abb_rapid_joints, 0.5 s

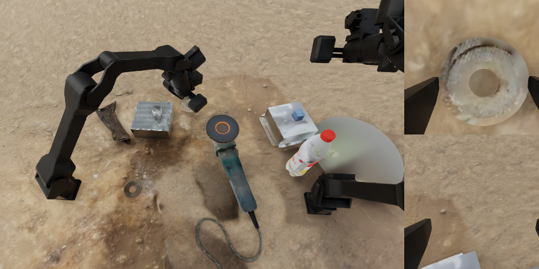R joints -1 69 73 -45 -1 0, 345 -386 288, 76 1 -64, 0 -100 -1, 86. L joints -43 136 110 -53 0 0, 368 41 21, 14 -14 -98, -68 -73 1, 72. Camera -167 -40 659, 52 2 -85, 5 -100 0
T_ROB_R: MoveAbsJ [-0.6,68.5,73.3,-45.0,-0.7,-0.2], vmax, fine, tool0;
T_ROB_R: g_MoveTo 86.0;
T_ROB_L: MoveAbsJ [-42.8,136.1,110.5,-52.9,0.2,0.0], vmax, fine, tool0;
T_ROB_L: g_MoveTo 71.8;

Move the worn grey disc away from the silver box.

T_ROB_L: MoveAbsJ [-42.7,135.3,113.6,-56.5,-0.2,0.1], vmax, fine, tool0;
T_ROB_L: g_MoveTo 66.3;
